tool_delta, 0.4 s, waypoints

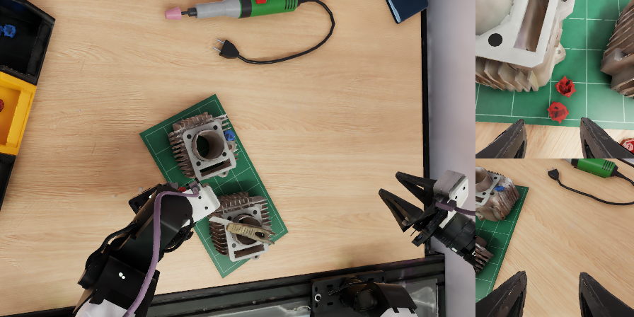R 460 494 -43, -49 64 59, 76 -1 65, 41. L 118 657 -65, 51 80 32, 54 0 -84, 40. Camera 714, 33 94 1, 94 -33 0

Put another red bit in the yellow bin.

R500500500500500500501 L493501504500498498500
